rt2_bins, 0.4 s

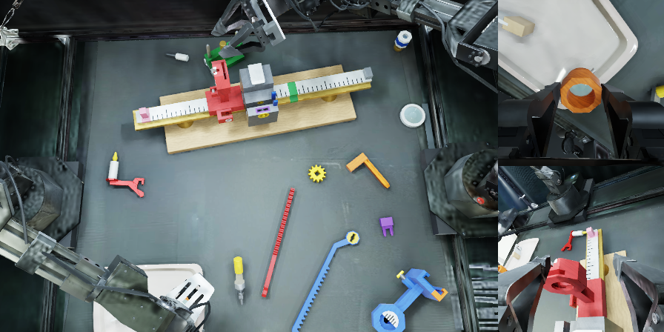R 254 52 226, -35 89 -29, 87 20 -44, 65. L -218 141 60, -1 -3 -100, 71 -70 2, 41. Camera -171 13 885, 27 -1 -96, -3 -100 0

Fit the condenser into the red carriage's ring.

0 124 104 129 108 117 155 0 158 101 137 105 134 163 255
